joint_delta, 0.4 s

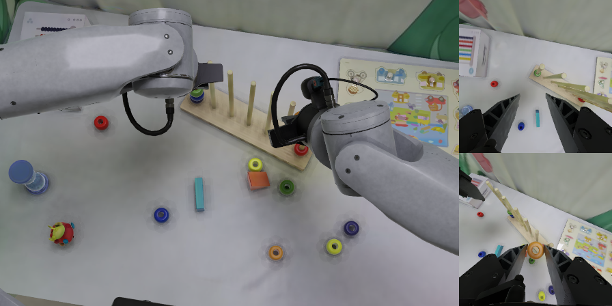R joints -15 -29 9 -127 132 43 -61, 401 -103 247, 44 21 -87, 44 -90 0, 27. L joints -6 -51 13 -105 -165 10 76, 435 97 215, 25 4 -97, 20 -98 1, 43. Camera 81 -39 1092, 28 4 -96, 16 -99 0

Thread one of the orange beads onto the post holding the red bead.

R507516510519498514519473 L502498504491509493500501
